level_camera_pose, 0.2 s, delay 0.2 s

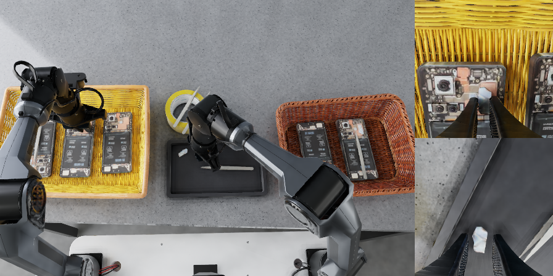R -6 844 281, -7 100 -1, 44 3 -90, 21. L -302 821 341, 0 100 0, 100 0 4, 11. Camera 861, 1 94 35, 100 -1 0
R498711320493600499544503410021 L424705335500600500600500504011

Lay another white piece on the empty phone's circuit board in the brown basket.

R498712320493600498544502410006 L424705335500600500600500504026
